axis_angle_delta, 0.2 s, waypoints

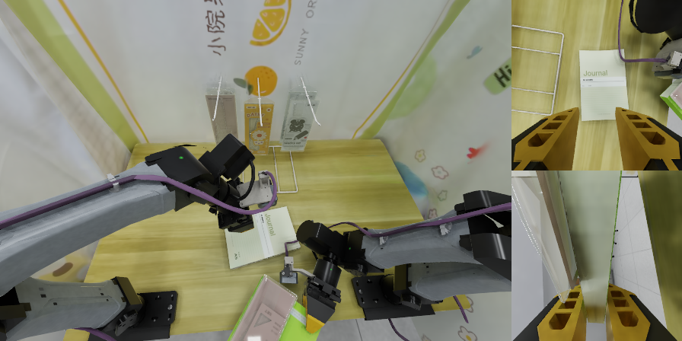R -53 -77 81, -84 52 -13, 9 -10 -99, 17. L 181 46 143, 4 -44 -90, -99 -14 3, 43. Camera -14 54 620, 56 -7 -83, -7 -100 3

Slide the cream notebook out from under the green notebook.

right position: -2.8 -0.6 0.7; rotation: 0.20 0.05 0.98 7.3; gripper: 0.0
left position: 1.2 -2.9 -1.3; rotation: 0.92 -0.15 0.35 4.0; gripper: 4.2
